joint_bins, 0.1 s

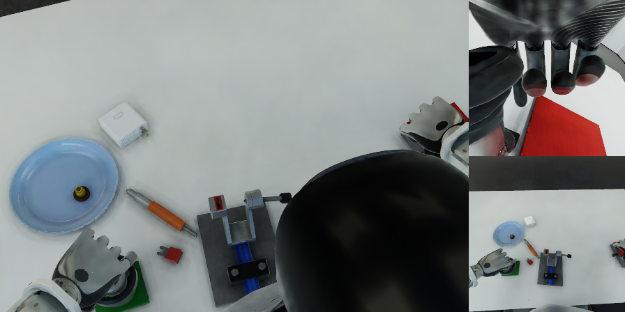R joints 7 -73 15 -10 -51 4 19, 268 -306 58, 4 -25 -97, -99 -16 1, 29, tips -6 -69 136, -7 -112 134, 5 -76 88, 19 -80 85, 30 -85 75. L joints 32 66 11 -25 59 -35 -7, 194 214 65, 14 15 -98, 63 -77 -2, 69, tips -10 57 138, -10 141 132, 7 79 84, 22 81 85, 36 82 77. Camera -32 94 714, 48 -14 -86, -27 -96 0

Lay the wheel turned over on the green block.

128 128 128 128 128 128 128 82 128 128 128 128 128 128 128 128 128 128 128 128 128 128 128 128 128 128 128 127 128 128 149 128 128 128 128 128 128 128 128 128 128 128 128 128 128 128
